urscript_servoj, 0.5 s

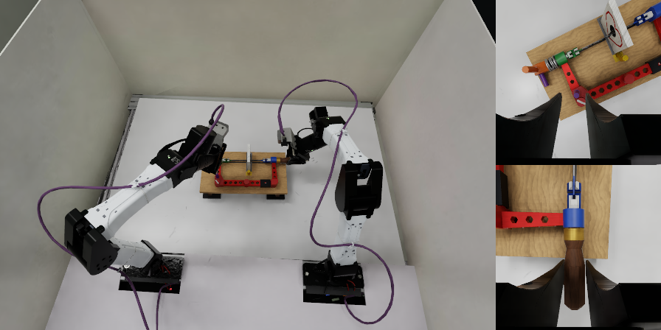R joints 8 120 98 -64 -45 -83, 395 -152 98, -4 71 -70, 100 6 0, 26. L joints -36 80 71 -36 -10 -8, 319 106 203, 65 -28 -71, -40 -92 -1, 30. Camera -108 -23 984, 47 2 -88, 5 -100 0
servoj([0.1456, 2.0953, 1.7026, -1.1083, -0.7824, -1.4562]) # right
rq_move(178) # right
servoj([-0.6352, 1.3965, 1.2382, -0.6260, -0.1672, -0.1350]) # left
rq_move(166) # left

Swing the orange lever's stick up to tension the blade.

servoj([0.0411, 2.1209, 1.7439, -1.2285, -0.7778, -1.5988]) # right
rq_move(214) # right
